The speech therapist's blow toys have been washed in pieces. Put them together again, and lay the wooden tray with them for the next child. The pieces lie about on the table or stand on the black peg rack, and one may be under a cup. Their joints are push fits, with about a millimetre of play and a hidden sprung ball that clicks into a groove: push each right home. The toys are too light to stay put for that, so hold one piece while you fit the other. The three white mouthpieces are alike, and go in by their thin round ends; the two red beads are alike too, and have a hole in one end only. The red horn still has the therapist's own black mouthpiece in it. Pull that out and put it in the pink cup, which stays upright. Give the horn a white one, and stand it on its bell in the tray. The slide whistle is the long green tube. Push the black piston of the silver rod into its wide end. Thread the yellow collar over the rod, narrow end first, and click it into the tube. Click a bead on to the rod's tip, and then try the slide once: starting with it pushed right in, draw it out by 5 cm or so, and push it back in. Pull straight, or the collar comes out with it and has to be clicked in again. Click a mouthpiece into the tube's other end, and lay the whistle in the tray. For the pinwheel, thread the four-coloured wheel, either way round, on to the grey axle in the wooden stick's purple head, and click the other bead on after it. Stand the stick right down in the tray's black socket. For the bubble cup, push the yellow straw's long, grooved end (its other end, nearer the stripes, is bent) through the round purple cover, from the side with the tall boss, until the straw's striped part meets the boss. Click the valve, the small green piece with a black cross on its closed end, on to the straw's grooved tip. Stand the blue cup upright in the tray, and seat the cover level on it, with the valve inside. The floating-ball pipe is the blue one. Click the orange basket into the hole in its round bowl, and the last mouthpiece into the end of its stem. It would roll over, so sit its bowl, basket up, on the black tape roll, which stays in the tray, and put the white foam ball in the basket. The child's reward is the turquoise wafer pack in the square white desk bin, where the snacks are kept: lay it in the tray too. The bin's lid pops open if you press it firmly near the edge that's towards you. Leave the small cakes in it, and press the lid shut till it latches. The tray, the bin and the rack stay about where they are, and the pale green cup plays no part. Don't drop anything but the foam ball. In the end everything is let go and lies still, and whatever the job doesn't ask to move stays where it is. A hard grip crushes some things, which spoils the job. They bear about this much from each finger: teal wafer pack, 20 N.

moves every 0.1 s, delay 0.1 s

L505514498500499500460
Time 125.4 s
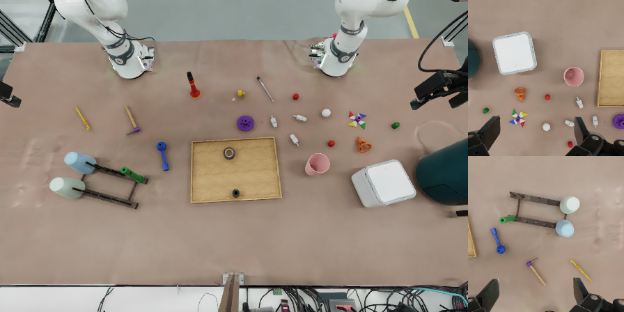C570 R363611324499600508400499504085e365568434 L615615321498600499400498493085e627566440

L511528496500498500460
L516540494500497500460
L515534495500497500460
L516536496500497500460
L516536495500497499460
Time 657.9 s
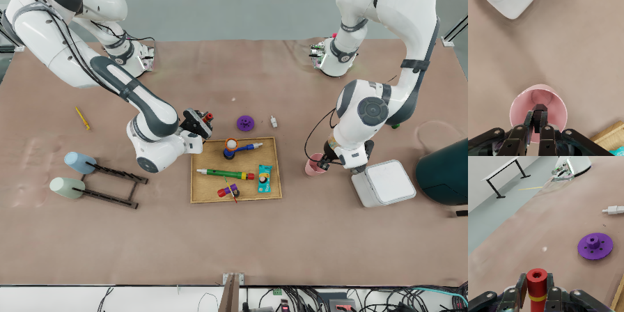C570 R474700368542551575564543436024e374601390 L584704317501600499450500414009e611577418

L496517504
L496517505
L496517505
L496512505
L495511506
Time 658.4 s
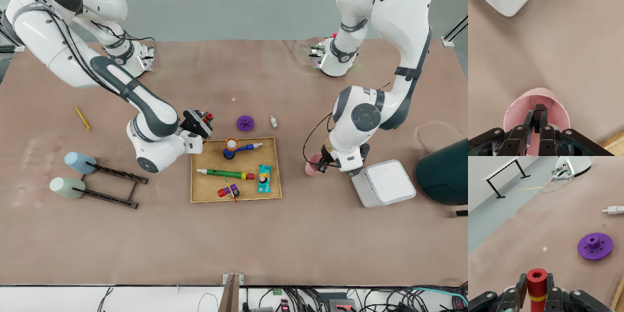C570 R474700368542551575564543436024e374601390 L584710317503600499449500414009e610579415

L495510506501499503491
L495509506501499503491
L495510506501499503491
L494510506501499503491
L494509506501499503491
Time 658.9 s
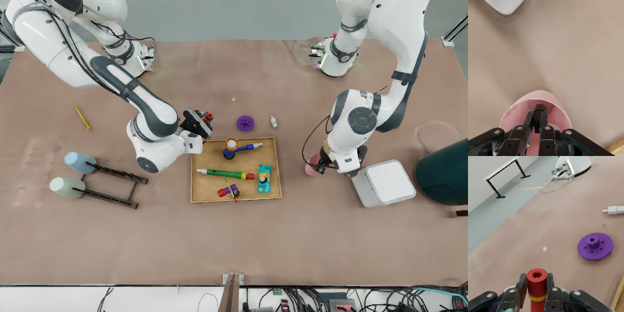C570 R474700368542551575564543436024e374601390 L584713317503600499449501414009e609580413

L494508506501499503491
L494505506501499503491
L494503506501499503491
L494501505501499504491
L494501505501499504491
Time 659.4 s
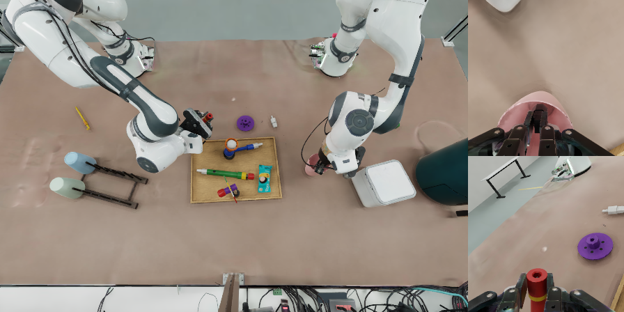C570 R474700368542551575564543436024e374601390 L584715317503600499449501414009e608581412

L495501505501499504491
L495501505501499504491
L495501505501499504491
L495501505501499504491
L495501505501499504491
L495501505501499503491
L497501505
L499500504
L500500503
L501500503
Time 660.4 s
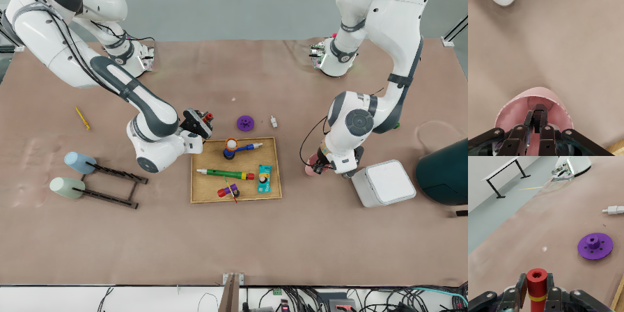C570 R474700368542551575564543436024e374601390 L582716318502600500450501413009e608581412

L501500503
L501500503
L500500503
L500500503
L500500503
L500499503
L500499502
L501499502
L501499502
L501499502
L500499502
L500498502
L500498502500501501514
L501498501500500501507
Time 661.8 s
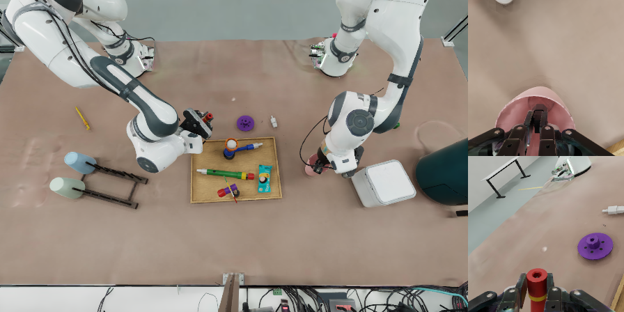C570 R474700368542551575564543436024e374601390 L582716318501600500450501413009e608581412

L501498501500500501507
L501498502
L500498502
L500498502
L500498502
L500497502
L501497502
L501497502
L501498502
L500490502
L500482502
L500471502
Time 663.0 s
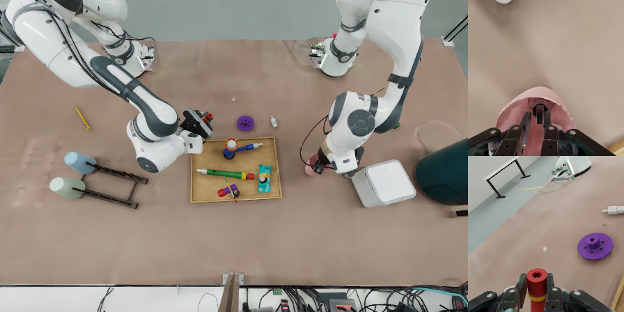C570 R474700368542551575564543436024e374601390 L582716318500600500450500413016e609581412

L500460502
L501453504
L502449504
R505486503504500496490 L495464516503506499524
R510473507509500493490 L487480527505511499524
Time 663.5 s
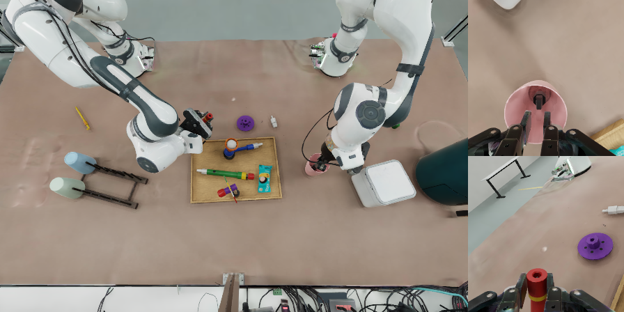C570 R474700368542551575564543436024e374601390 L581705318498600500450499413017e611578417

R512467509512499491490 L484494532506513499522
R516459509516500489490 L479503539507515500509
R519456507518500488490 L478506543507517501500
R520458504517501488490 L480504541507515501500
R521459503518501487490 L479502543507515502500
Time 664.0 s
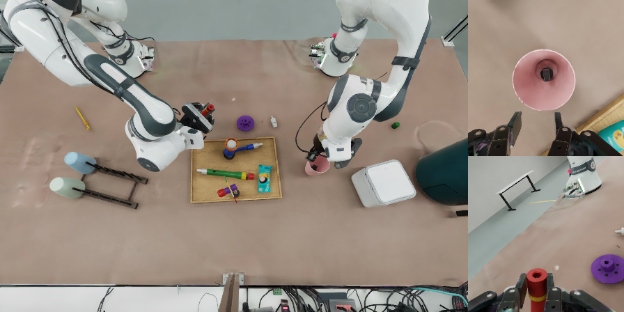C570 R476689373544539581568545442024e373601390 L574705328497600506436503423040e611576420

R521460502518501486490 L479500544507516503500
R520463501518501487490 L481498541507515503500
R518467499517501488490 L480498543507515503500
R517469497515501488490 L479499544507516503500
R515473496514501489490 L480499541506515503500
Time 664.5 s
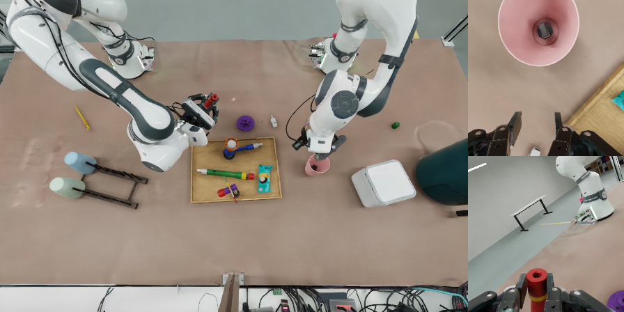C570 R481677377547522586573546449024e372604389 L565708341495599515422506438040e610575421

R512479494511501492490 L479500542506515504500
R509485492508501494490 L479500544506515504500
R507489491507501495490 L482499541506514504500
R506490491506501495490 L481500542506515504500
R506490491506501495490 L481500542506515505500
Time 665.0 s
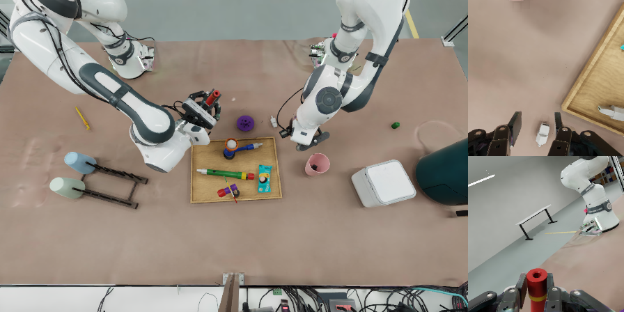C570 R483674378547516587574545451024e371606387 L556712354493597523411505455040e609575422

R506491492506501495490 L482500539506514505500
R506491492506501495490 L484501535505513504500
R506491492506501495490 L488501530504511503500
R506491492506501495490 L491502525504509502500
R506491492506501495490 L493502521503507502500
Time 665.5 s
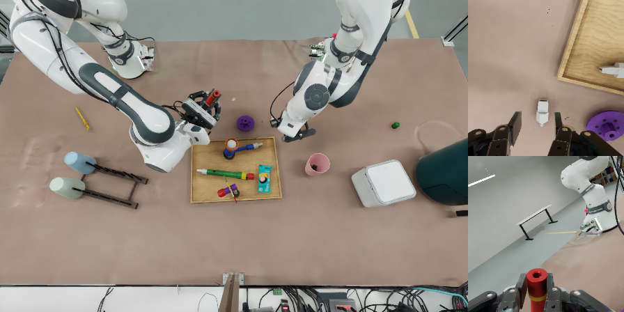C570 R483673377547515587575545451024e371606387 L549714366491595530405501470040e607575423

R505494492505501496490 L495501516503505501500
R504497494504501497490 L497503512502503501500
R503499496503501498490 L498504509
R502499499 L498506508
R501498500 L498508507
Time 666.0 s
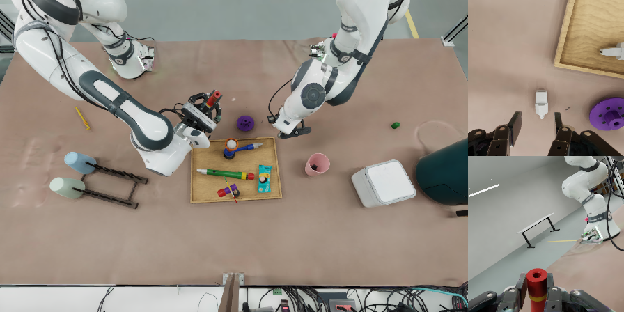C570 R484672375549509587576545453024e371610385 L547715371491594533403499475040e607575424

R501498501 L497510507
R501498501 L497509506
R500498501 L497508504
L497505502
L497504501
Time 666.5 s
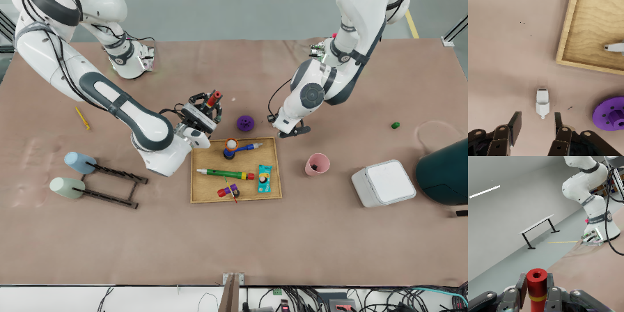C570 R485672375549508587576544453024e371610385 L547717372491594533403499475040e606575423

L497503501
L497503501
L497503501
L497503501
L497503501
L498502500
L500501499
L501500498
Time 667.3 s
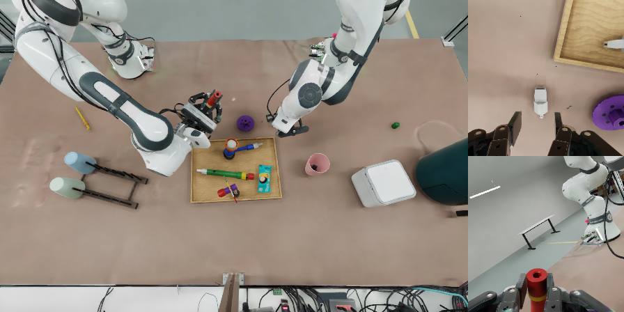C570 R485671375549508587576545453024e371610385 L546718373491594533403499476040e606576423

L501500497
L501499497
L501499497
L501499497
L501499497
L501499497
L500499498
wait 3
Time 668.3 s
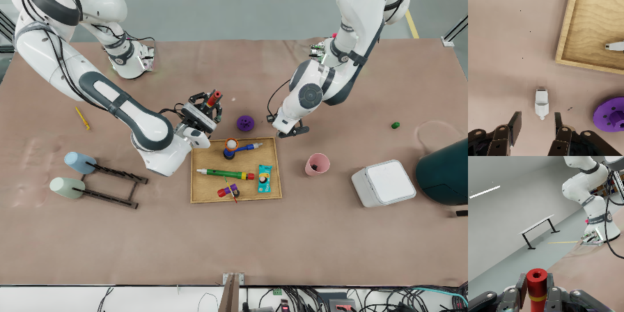C570 R485671375549508587576544453024e371610385 L546718373491594533403499476040e606576423

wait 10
L499509503
L498518506
L498518506
L498521506
L497521505
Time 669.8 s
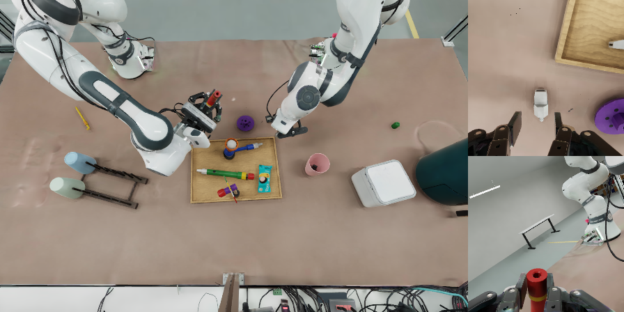C570 R484671376549508587576545453024e371610385 L546721374492594534403500476040e604577422

L498518505
L498516505
L498513505
L499512505
L499511505
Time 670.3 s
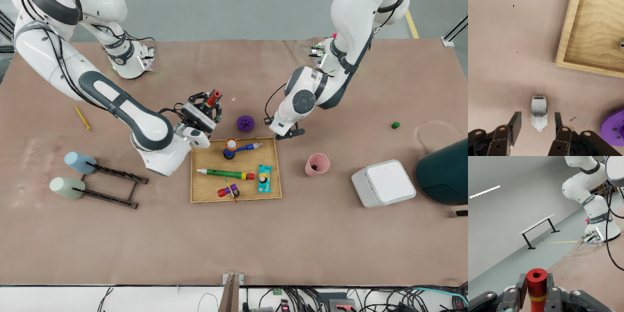C570 R484671375549508587576545453024e371610385 L545727375492594534403501475040e602579419

L499511505
L499508505
L499507505
L499506505
L500505504
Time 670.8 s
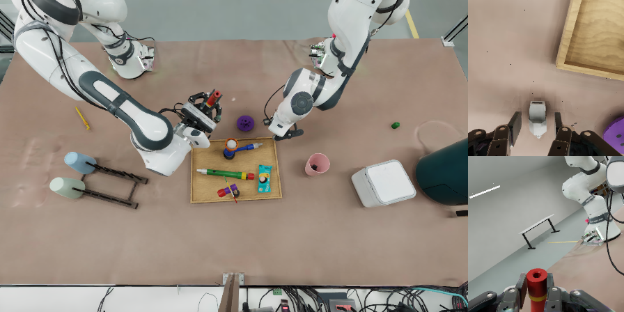C570 R484671375549508587576545453024e371610385 L545730376492594534403501475040e601580418

L500503504
L500502504
L500501503
L500501503
L500501503
L500501503
L500501503
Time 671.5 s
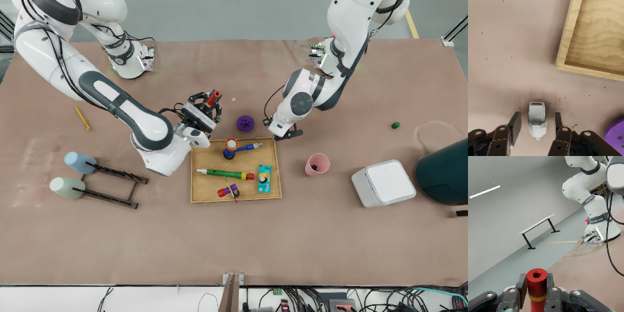C570 R484671375549508587576545453024e371610385 L545731376492594534403501475040e600581417

L501501504
L502500504
L503499502
L503498500
L502497500
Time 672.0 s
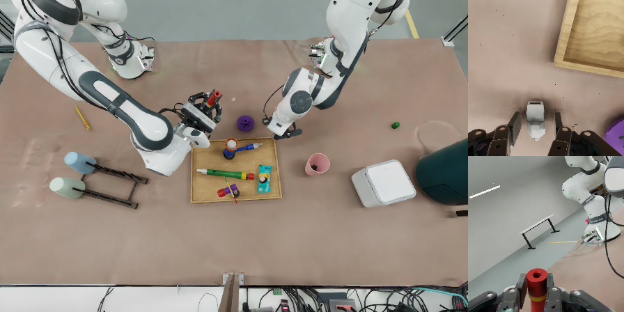C570 R484671375549508587576545453024e371610385 L544732377492594533403500475040e600581417

L502497500
L502497500
L502497501
L501497501
L501497501
L501497501
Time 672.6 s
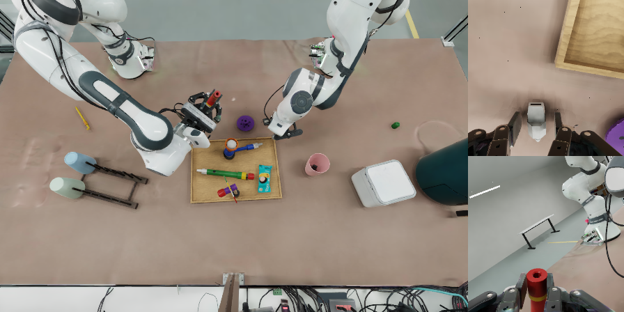C570 R485671375549508587576545453024e371610385 L545732377491594533403500475040e600581417

L501497501
L501497501
L501497501
L501497501
L501497501
L501497500
L501496503
L501496505
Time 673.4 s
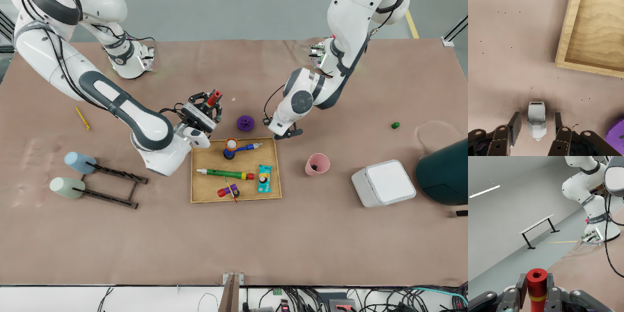C570 R485671375549508587576545453024e371610385 L545732377491594533403500475040e601581417

L501497505
L500498504
L500499502500501500460
L500499501500501500460
L500499500500500500463
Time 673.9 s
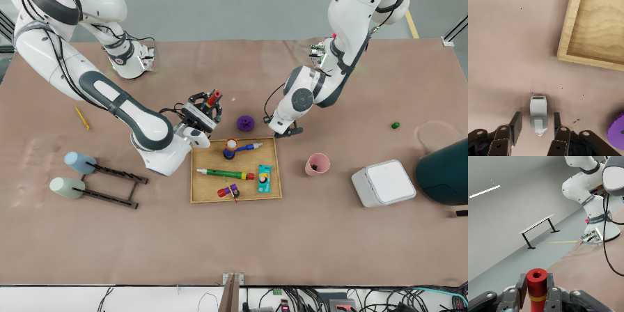C570 R485671375549508587576545453024e371610385 L545731378491594533403499476030e601580418

L500499500500500500479
L500499500500500500479
L500499500500500500479
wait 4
L500489500
L500479500
L495466499496500500490
L490457499492500501490
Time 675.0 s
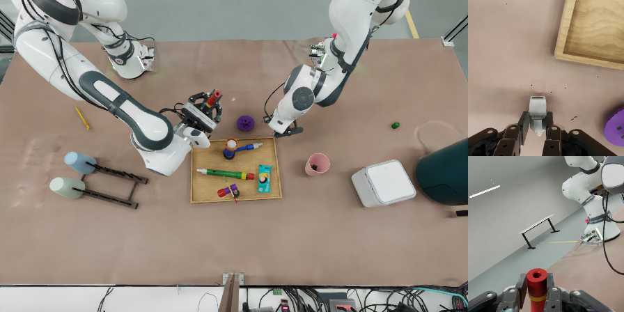C570 R485671375549508587576545453024e371610385 L544728378490594532403498476021e602578420

L489458500491500500490
L484458501487500500490
L481460499484500500490
L480464497482500500490
L478465495481500499490
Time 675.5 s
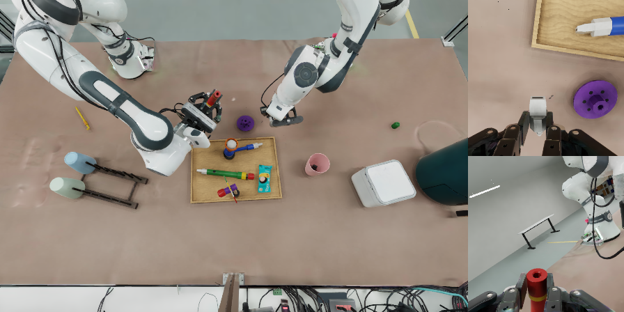C570 R485671375549508587576545453024e371610385 L538713376486597520403490477021e607572431

L477464494480500499490
L477466493481500500490
L475464493481500500490
L474463493480500501490
L474465492481499501490
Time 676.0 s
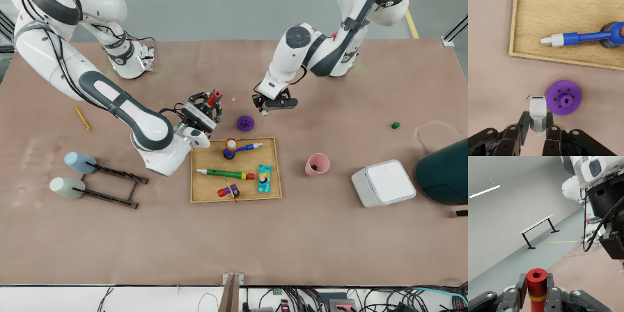C570 R485671375549508587576545453024e371610385 L528700374484599497403483481021e611568441

L472463493481499501490
L472462493480500501490
L472464492481500501490
L470462492481500501490
L468460490481499501490
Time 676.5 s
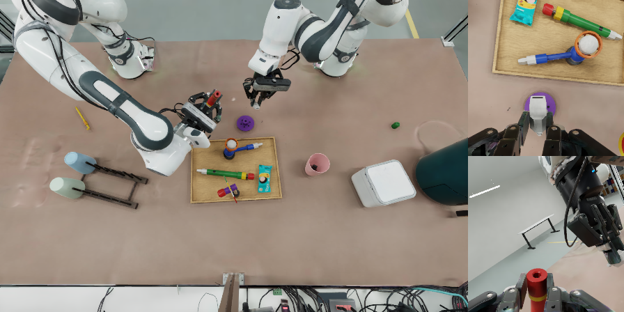C570 R485671375549508587576545453024e371610385 L519687373482595474404478486021e615566447

L467461488481499501490
L465459487480499502490
L465458486480499501490
L467459485481498501490
L466457485480498500490
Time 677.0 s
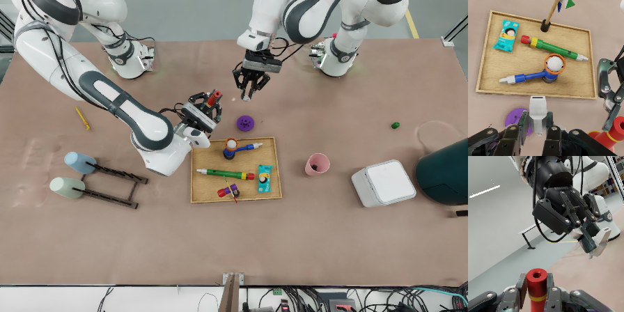C570 R485671375549508587576545453024e371610385 L509674371479586454404473493021e616566450

L465455484479498501490
L465457484479498501490
L464459485480498501490
L464464486482498502490
L465470486484498502490
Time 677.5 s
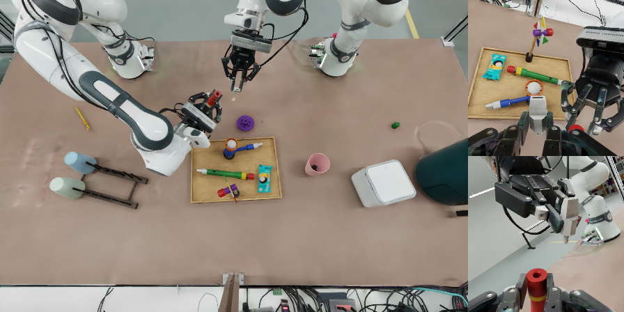C570 R485671375549508587576545453024e371610385 L500660369479574436404472499021e615566452

L470480487488498502490
L469491488491498502490
L468499490493498502490
L468503490494499502490
L470506491495499502490
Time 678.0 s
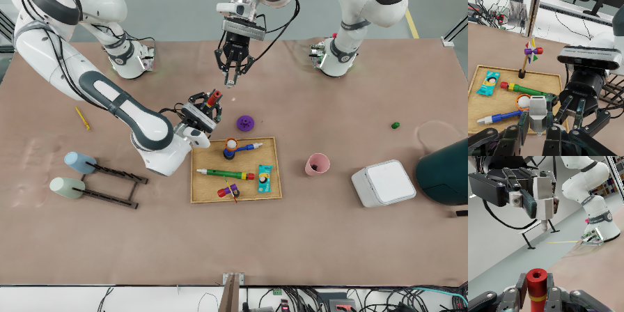C570 R485671375549508587576545453024e371610385 L495653369479566427404472502021e613566452

L473508492496499502490
L477508492497499502490
L479506492497499502490
L479506492497499502490
L479506492496499502490
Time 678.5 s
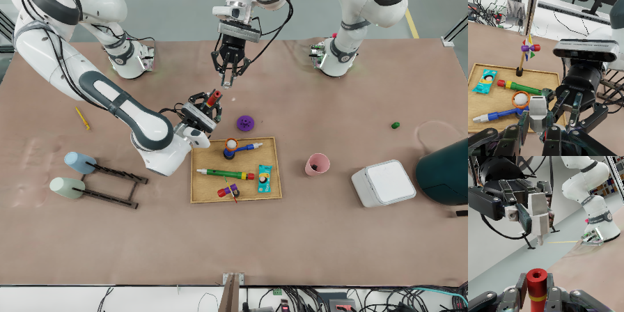C570 R485671375549508587576545453024e371610385 L493656370480565427404472502021e610567449

L479505492496499502490
L480503491497498502490
L480501490497498502490
L481499489497499503490
L481499490497499503490
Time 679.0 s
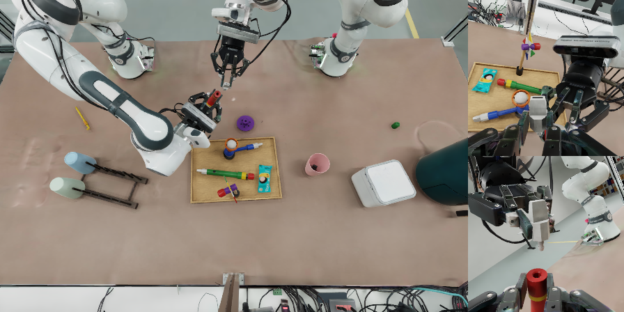C570 R485671375549508587576545453024e371610385 L492658371480565427404473502021e609567449

L481500490497499503490
L481500490497499503490
L481500490497499502490
L481500490497499502490
L481500490497499502490
L482500490497499502490
L482500490497499502490
L482500490497499502490
L482500490497499502490
L482500490497499502490
L482501491497499502490
L486502493
L491503495
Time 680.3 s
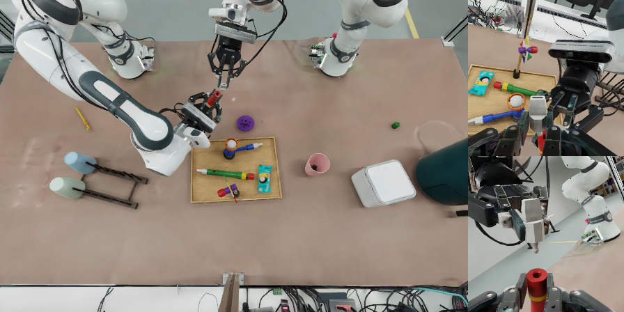C570 R485671375549508587576545453024e371610385 L489657369480563425404471502021e608568447

L495501496
L498499497
L499498498
L500498498
L500498498
L500498498
L500498498
L500498498
L500500497502501500490
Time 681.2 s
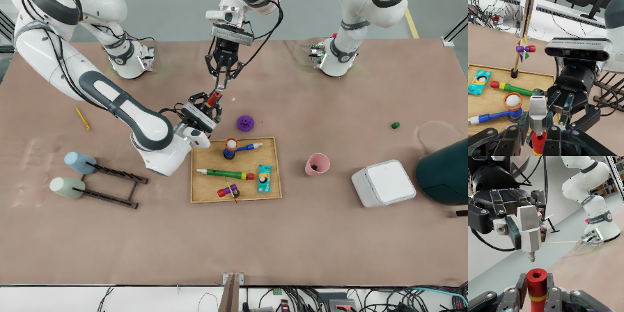C570 R485671375549508587576545453024e371610385 L487658369480563425404471501021e606569446

L499502496504502499490
L499505496507503498490
L498507497509504498490
L497509498511505497490
L497510498511505497490
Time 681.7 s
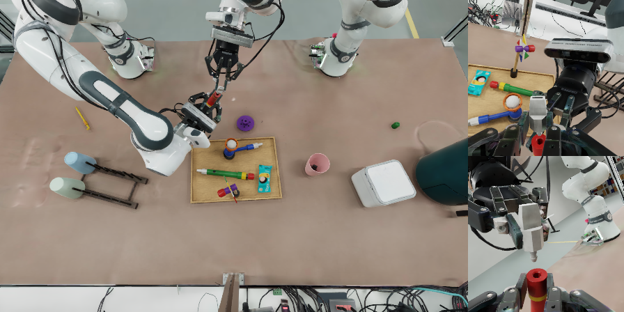C570 R485671375549508587576545453024e371610385 L487658367479565427404472502021e606569445

L497509499509504498490
L497508500507503499490
L497508502506502499490
L497507504505501499490
L498506503505501499490
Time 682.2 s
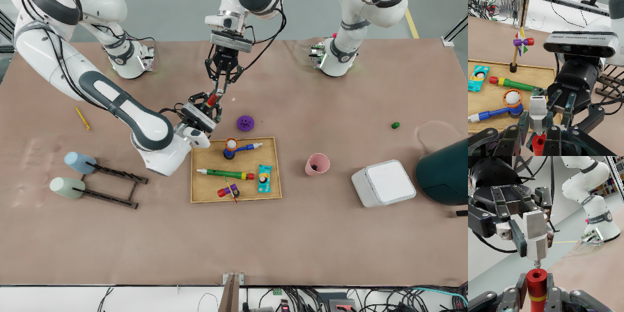C570 R485671375549508587576545453024e371610385 L487660366479569430404473503021e605569444

L498504503504501500490
L498503504504501500490
L499503504504501500490
L499503504504501500490
L499503504504501500490
L499503504504501500490
L499503504504501500490
L499502503504501499490
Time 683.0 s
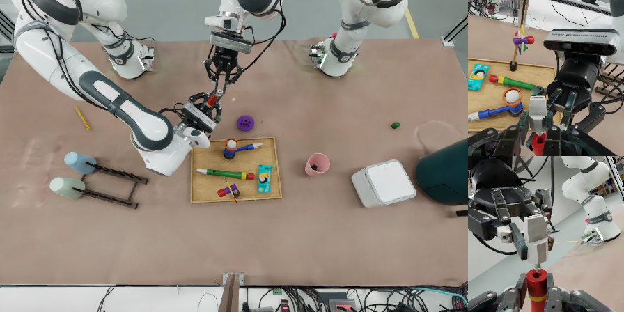C570 R485671375549508587576545453024e371610385 L487661367479569431404473503021e605569443

L500501501503501499490
hold
hold
hold
hold
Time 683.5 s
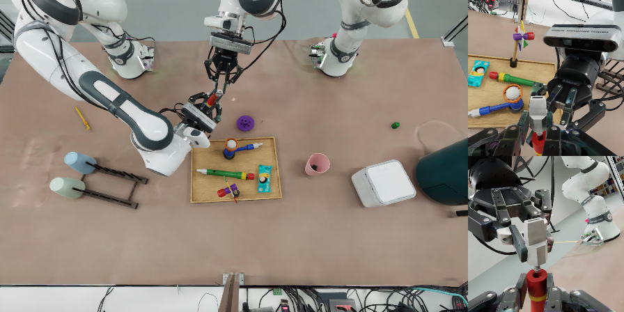C570 R485671375549508587576545453024e371610385 L487661367479571433404474503021e605569443

L499501501
L499502501
L498505502
L498507503
L497509504
